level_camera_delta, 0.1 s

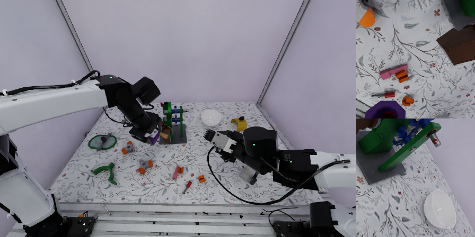R 145 405 336, -43 38 82, 45 -69 56, 41. L -101 401 342, 28 95 13, 48 -26 84, 59. Camera 598, -1 67 74, 100 2 0

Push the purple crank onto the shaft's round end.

R467490504525488495501 L501507511502497499459
